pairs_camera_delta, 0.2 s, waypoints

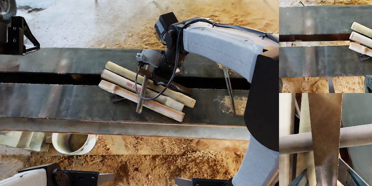R 70 -57 595, -22 36 91, 32 -85 42, 46. L -274 -105 339, 4 -4 100, 100 4 -4, 98. Camera 554, -3 -44 -90

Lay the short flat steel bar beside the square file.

R: position x=+0 y=+0 z=+0 rotation rx=+0.1 ry=-0.5 rz=-0.4 grip=-39 | L: position x=+0 y=+0 z=+0
